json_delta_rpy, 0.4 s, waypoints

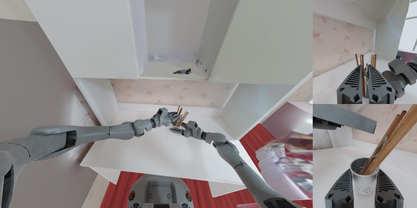R 546 -132 56, 63 68 -37, 73 -68 0, 100. L 550 -138 194, 56 -80 -24, -82 -57 1, 23. Base. Camera 54 23 699, 78 1 -62, 0 -100 -1

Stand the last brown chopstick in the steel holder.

{"right": {"position": {"x": 0.3, "y": 0.2, "z": 0.0}, "rotation": {"roll": 0.0, "pitch": 0.4, "yaw": 0.0}, "grip": 0.95}, "left": {"position": {"x": -6.0, "y": 6.0, "z": -2.0}, "rotation": {"roll": 0.2, "pitch": -0.2, "yaw": -0.1}, "grip": 0.21}}
